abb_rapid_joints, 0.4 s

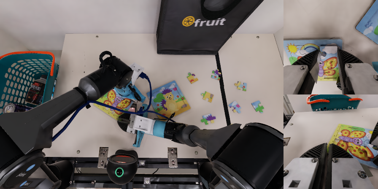R joints 41 113 -24 -37 -62 4, 194 63 21, 20 90 -38, 98 -21 1, 4. L joints -41 114 -84 0 63 -8, 300 39 25, 2 -1 -100, -52 -85 0, 39. Camera 143 -26 585, 28 1 -96, 1 -100 -1
T_ROB_R: MoveAbsJ [40.9,112.7,-24.2,-37.0,-61.9,3.8], vmax, fine, tool0;
T_ROB_R: g_MoveTo 4.1;
T_ROB_L: MoveAbsJ [-41.3,114.1,-83.6,0.3,63.3,-7.6], vmax, fine, tool0;
T_ROB_L: g_MoveTo 39.1;

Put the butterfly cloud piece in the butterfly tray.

T_ROB_R: MoveAbsJ [40.9,113.9,-23.4,-37.2,-58.1,3.7], vmax, fine, tool0;
T_ROB_R: g_MoveTo 3.5;
T_ROB_L: MoveAbsJ [-41.3,114.1,-82.3,0.3,61.5,-8.0], vmax, fine, tool0;
T_ROB_L: g_MoveTo 33.9;
